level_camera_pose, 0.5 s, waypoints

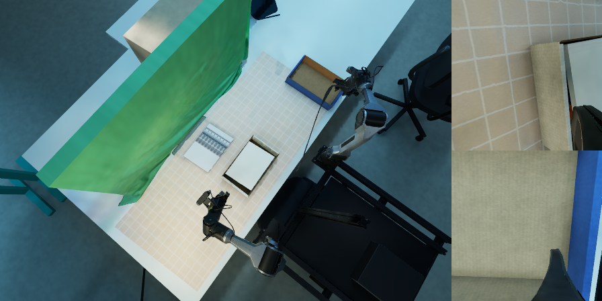R 656 1108 580, 11 98 16, 82 0 -57, 40. L -15 1071 9, 21 79 57, 59 -57 57, 0. Camera 1218, 0 98 21, 100 0 0
R664777395511598516582500443040 L496768252521579557559443557000

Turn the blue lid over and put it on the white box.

R668778396512598514579499439040
